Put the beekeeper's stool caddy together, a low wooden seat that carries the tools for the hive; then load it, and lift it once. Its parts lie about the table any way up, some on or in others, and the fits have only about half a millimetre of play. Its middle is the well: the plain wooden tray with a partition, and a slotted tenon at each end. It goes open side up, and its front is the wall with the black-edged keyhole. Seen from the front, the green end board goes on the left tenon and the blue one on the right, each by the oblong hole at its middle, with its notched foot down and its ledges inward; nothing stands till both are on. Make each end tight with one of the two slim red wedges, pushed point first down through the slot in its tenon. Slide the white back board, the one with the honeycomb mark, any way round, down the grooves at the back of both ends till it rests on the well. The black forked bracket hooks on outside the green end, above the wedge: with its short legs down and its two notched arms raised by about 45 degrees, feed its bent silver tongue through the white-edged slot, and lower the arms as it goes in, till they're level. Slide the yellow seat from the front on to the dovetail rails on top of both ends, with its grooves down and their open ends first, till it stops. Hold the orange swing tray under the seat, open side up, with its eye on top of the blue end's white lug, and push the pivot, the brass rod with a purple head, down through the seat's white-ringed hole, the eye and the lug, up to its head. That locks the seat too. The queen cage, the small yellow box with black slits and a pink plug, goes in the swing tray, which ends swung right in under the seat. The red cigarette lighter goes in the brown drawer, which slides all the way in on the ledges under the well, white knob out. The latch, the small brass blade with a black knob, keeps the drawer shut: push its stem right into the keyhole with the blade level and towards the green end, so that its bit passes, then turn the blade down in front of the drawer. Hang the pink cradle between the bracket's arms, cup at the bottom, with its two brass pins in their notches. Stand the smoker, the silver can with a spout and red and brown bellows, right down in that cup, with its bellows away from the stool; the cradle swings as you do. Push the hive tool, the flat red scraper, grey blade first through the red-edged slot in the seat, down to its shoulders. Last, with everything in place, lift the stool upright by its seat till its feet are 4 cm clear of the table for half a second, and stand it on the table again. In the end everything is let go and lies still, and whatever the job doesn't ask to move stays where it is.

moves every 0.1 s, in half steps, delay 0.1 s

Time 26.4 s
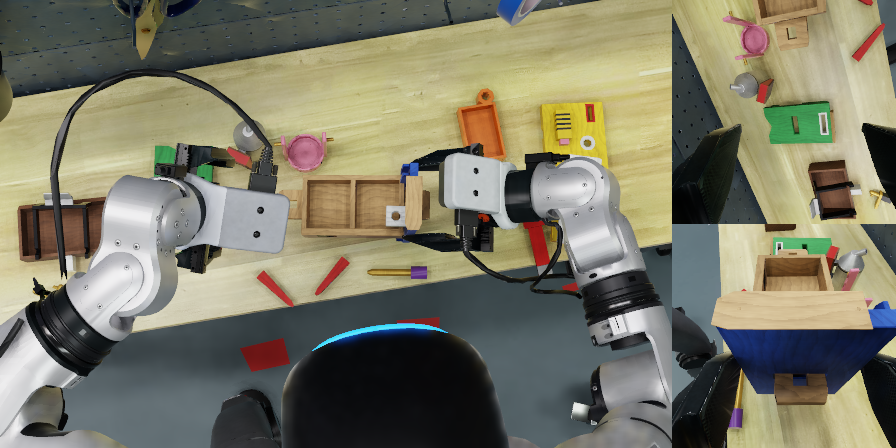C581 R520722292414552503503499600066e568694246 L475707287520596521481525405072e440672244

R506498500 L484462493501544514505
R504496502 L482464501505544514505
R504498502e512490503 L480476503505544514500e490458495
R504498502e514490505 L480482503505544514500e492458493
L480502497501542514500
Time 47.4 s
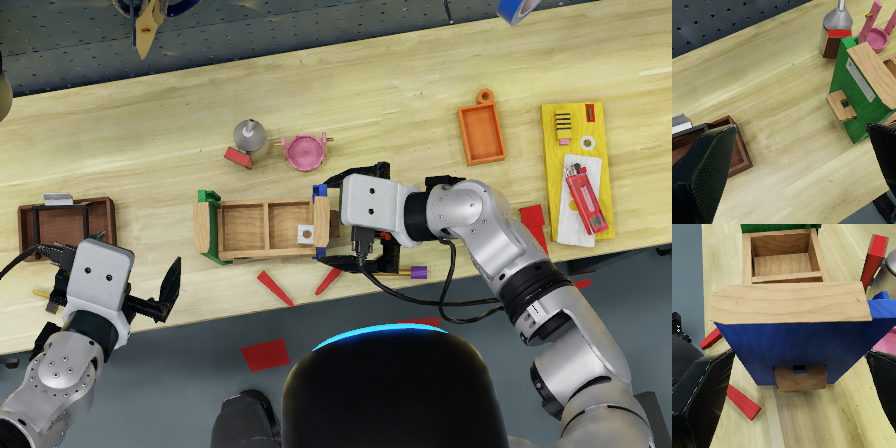C581 R498737290417555503505502600076e556696251 L456728280527562574593502464078e433662225

L513514509489540513500
L515514509489540513500
L513512509489540513500
L511510509489540513500
L511510511489540513504
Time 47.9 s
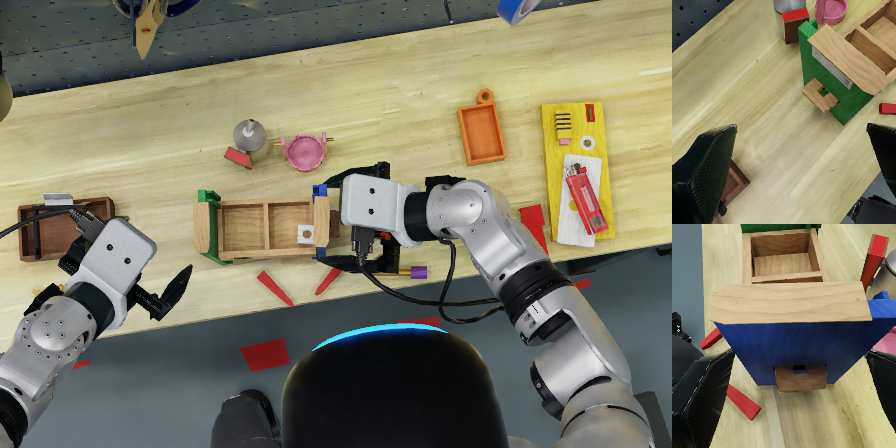C581 R498737290417555503505502600076e556696251 L459730281542570558577505437078e433663228

L511512511489540513500
L511510511489540515500
L509510513489538513500
L509510513491538513500
L509510511491538513500
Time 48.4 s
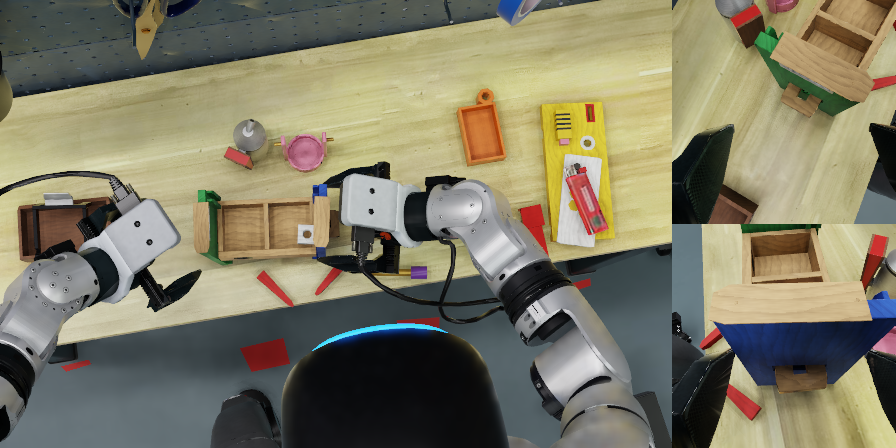C581 R498737290417555503505502600076e556696251 L462733283551578537553505416081e435666235

L507508511491540515500
L507508513489540515500
L503504510493524510500
L501502510495520508500
L503500510495524508500
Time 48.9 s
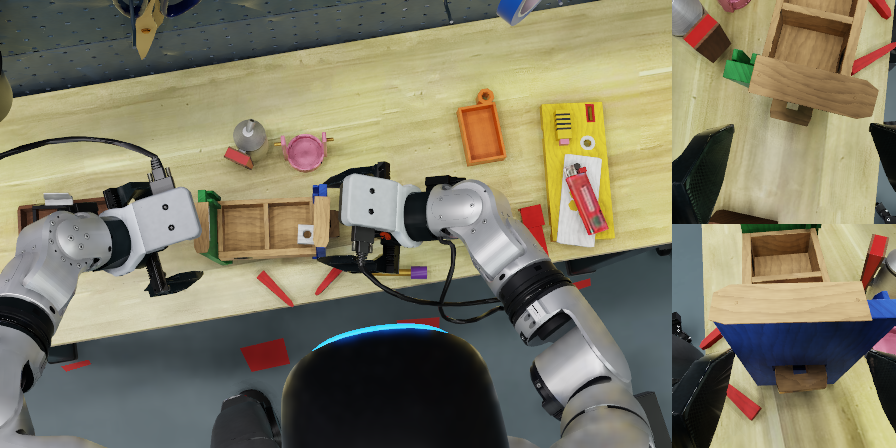C581 R498737290417555503505502600076e556696251 L464736284551584516529501404081e438670242

L509500515497524508500
L507500515495526508500
L507500515495528508500
L507498515495526508500
L501496512500514506500
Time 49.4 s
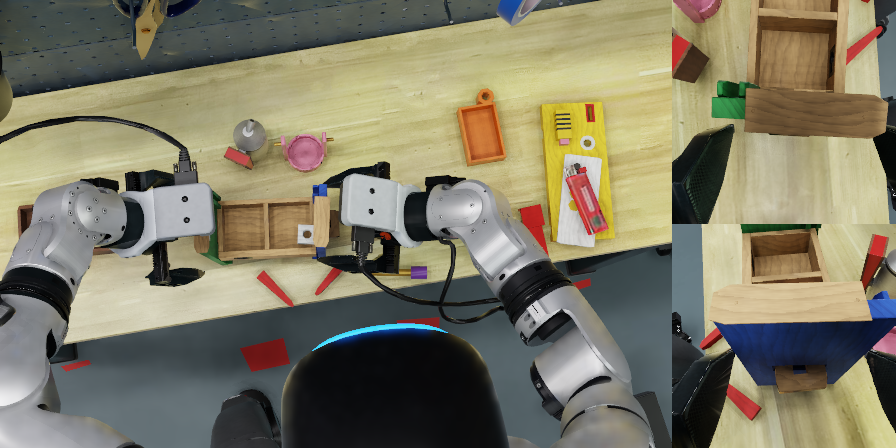C581 R498737290417555503505502600076e556696251 L466737285549587502509497400081e442672247

L499494510
L501490512
L503490512
L503490512
L503490512
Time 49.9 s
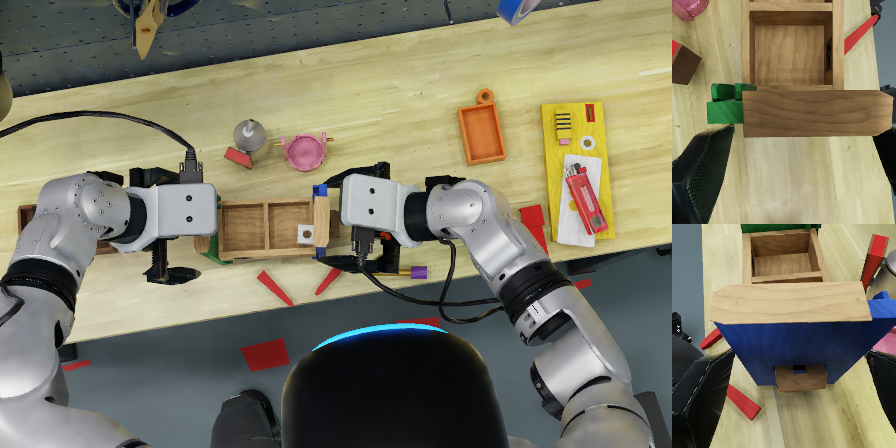C581 R498737290417555503505502600076e556696251 L465738285547589499504496400081e443673249

L503492510
L502494506
L502496504
L502496504
L502496502
hold
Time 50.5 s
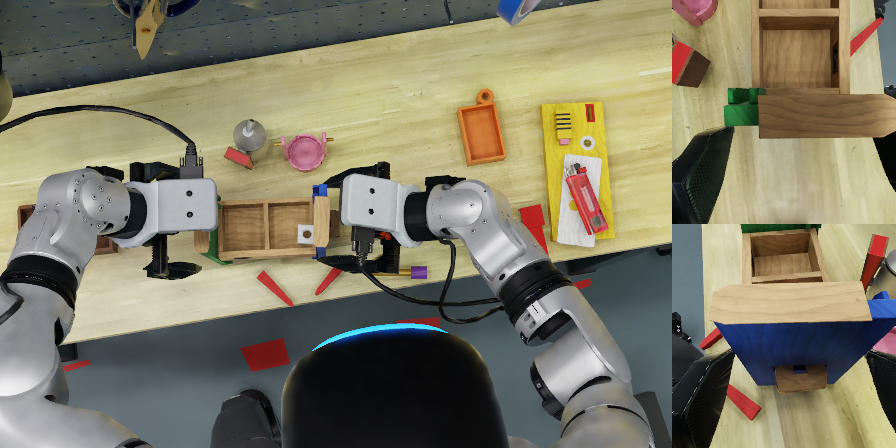C581 R498737290417555503505502600076e556696251 L466737286547588500504497400081e444672249

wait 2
R498498500 L504510500
R496496500502498502500 L508520501
R494496500 L510526501
R494496500500498504500 L506526496
R496498500 L502518496
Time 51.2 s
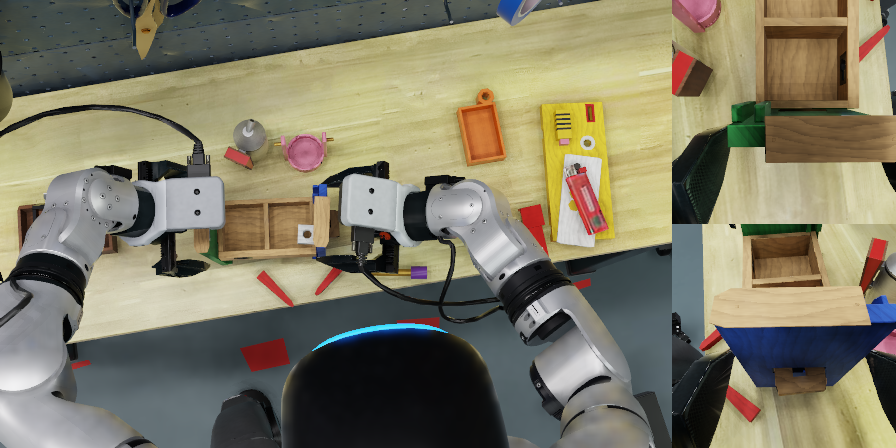C581 R497737290416555503504502600076e556696251 L468739287548588500505498400081e445674250

R496498500 L502516494
R496496500502498502500 L504518494
R494496500 L506522494
R496496500502498504500 L506524494
L502518494
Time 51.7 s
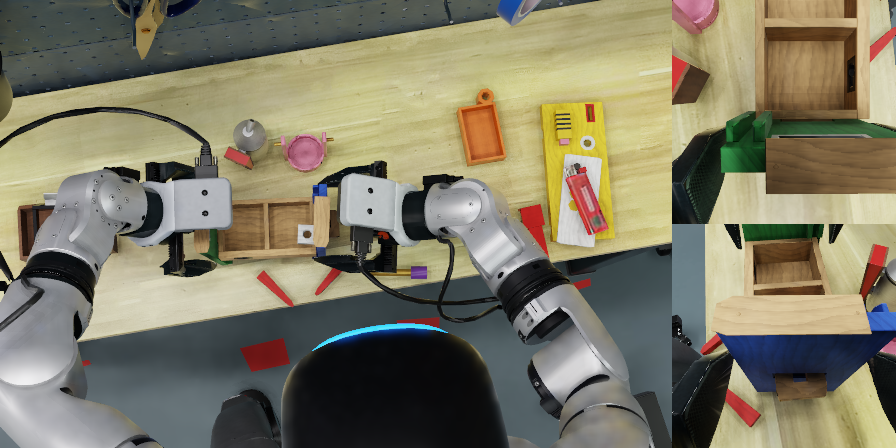C581 R497736290416553502504501600076e555696252 L469741288548588501505498400081e446675251

L499512492
L499508492
R498498500500500500460 L499508492500502502460
R498500500500500500460 L497508492500500502460
R498500500500498500460 L497508492500500502460
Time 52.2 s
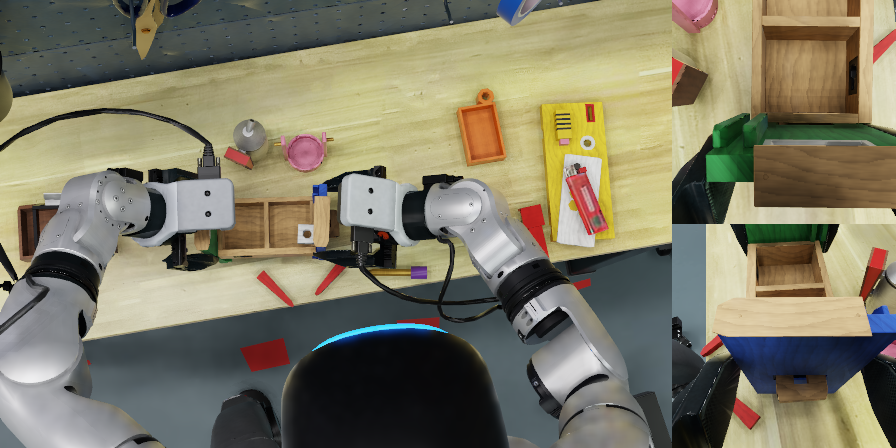C581 R497736290415553502503501600066e555696252 L469742288548588501505498400067e447676251

R498500498500498500460 L496508494500500502460
R498500498500500500460 L498508494498500502460
L498508494498500502460
L498508494
L498506494
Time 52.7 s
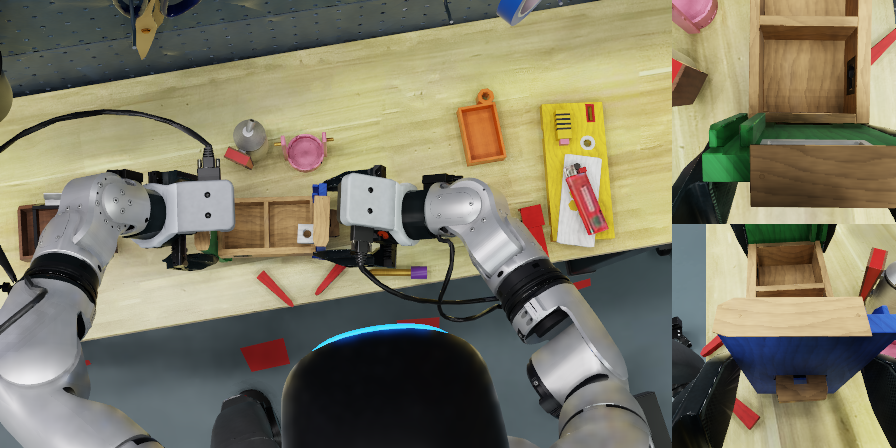C581 R497736290415553502503501600066e555696252 L469742287548588502505499400066e446676251

L498506494
L498508494
L498506494
L500506494
L500508494
L498508494
R500500498500492500490 L500502496500500504490
R502500498500486500490 L504498498
R502500496498486500490 L502496500500500506490
R502500496498492502490 L504496500498502506490
L506498498497502508490
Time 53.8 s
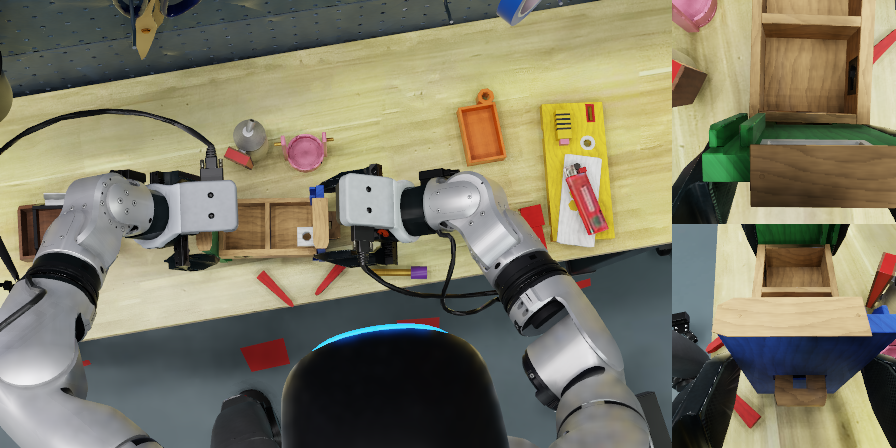C581 R496736289415553497497501600066e554695254 L470742287545589501505499400066e446675251

R500496504 L508496501499502510490
R500496504 L510496501499502510490
R502498504 L508498501
R500498504 L506496502
R500498504 L506496502
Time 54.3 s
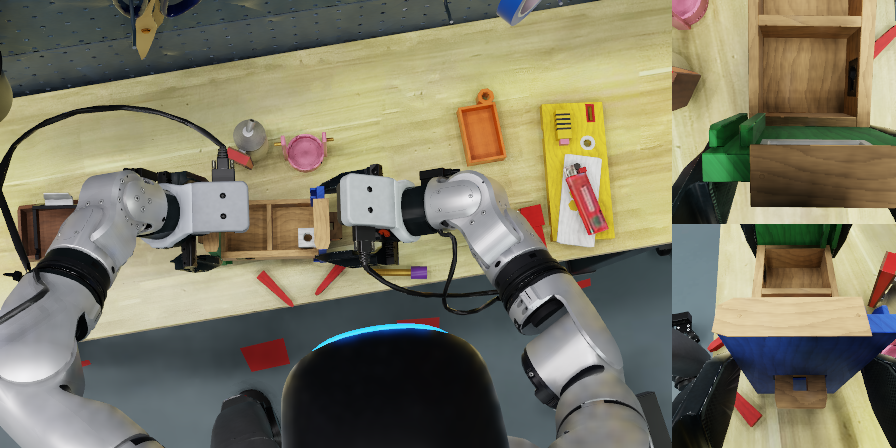C581 R497736289415552496496502600066e554695254 L470742287540592500505498400066e446674251

L506496502
L506496502
L504498502
L504498502
L504498502
L504498502
L502498502
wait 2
R500500500 L500500502
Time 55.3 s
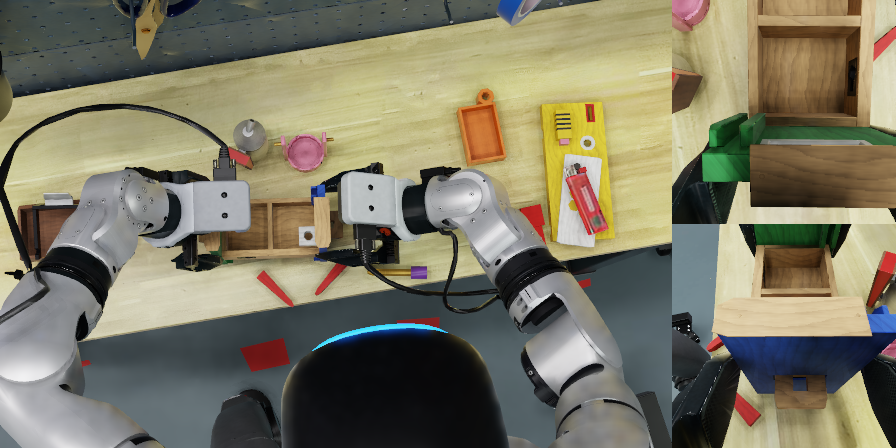C581 R497736289415552496496502600066e554695254 L471742287539592500505498400066e446674252

R500502500 L498502500
R500502500500498500514 L496502500500500500514
R502502500498500498512 L496500500500500502512
R502504498498500498510 L496502498500498502510
R506506498 L492502499
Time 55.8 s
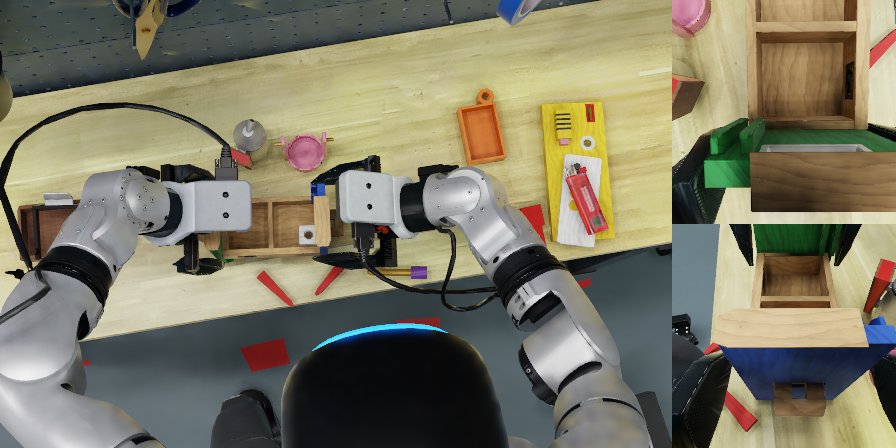C581 R496735290414551496496501600077e553695255 L471742287540591500503498400076e446674252

R508508497 L492502499
R506508496 L488504499
R504506498 L490502499
R504504498 L494502500
R502504498 L496502498
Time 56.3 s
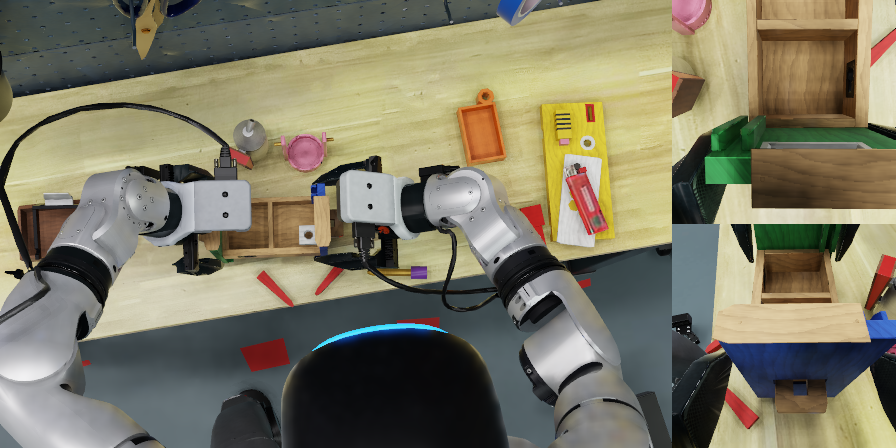C581 R496736290415552496496502600077e553695255 L471742287540592500504498400077e446674252

hold
hold
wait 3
Re515484519
Re525464538
Re522450554
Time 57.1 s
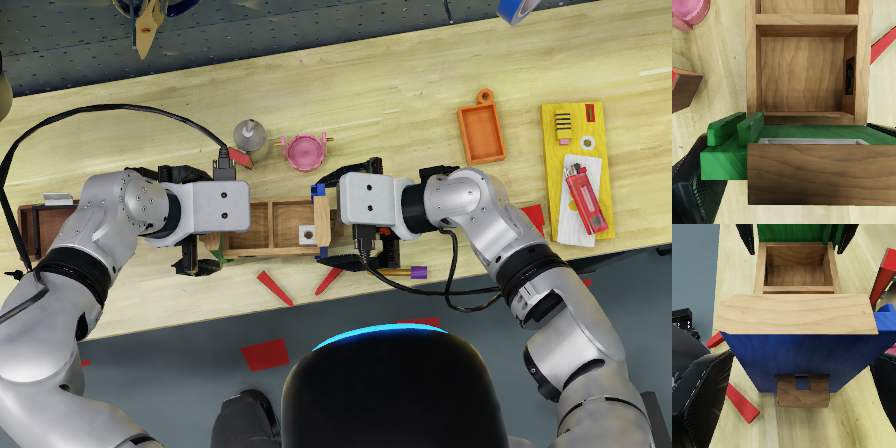C581 R497736290416554495495501600077e554694256 L470742287539592500505498400077e446674251

R495502492496502504500e507462539
R508506501496504500500
R515502519502508498500
R518492535506512498500
R512490533508510499500
